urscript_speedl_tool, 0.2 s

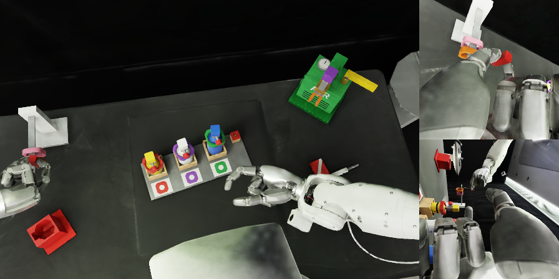R 55 855 165, -91 -1 -42, 35 -58 -74, 39, tips -54 -71 200, -51 -118 200, -27 -76 100, -7 -79 93, 14 -82 84. L -397 832 239, 7 34 94, 98 16 -13, 13, tips -43 84 192, -42 105 192, -26 77 98, -6 78 94, 16 80 88. Camera 1028, 0 94 33, 100 0 0

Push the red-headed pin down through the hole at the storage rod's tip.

speedl(in_tool([0.000, 0.000, 0.000, 0.00, 0.00, 0.00]), a=5) # right
rq_move(147) # right
set_thumb([0.000, 0.000, 0.000]) # right
set_index([0.000, 0.000, 0.000]) # right
set_middle([0.000, 0.000, 0.000]) # right
set_ring([0.000, 0.000, 0.000]) # right
set_little([0.000, 0.000, 0.000]) # right
speedl(in_tool([-0.001, -0.002, -0.001, 0.01, 0.01, -0.01]), a=5) # left
rq_move(255) # left
set_thumb([0.000, 0.000, 0.000]) # left
set_index([0.000, 0.000, 0.000]) # left
set_middle([0.000, 0.000, 0.000]) # left
set_ring([0.000, 0.000, 0.000]) # left
set_little([0.000, 0.000, 0.000]) # left
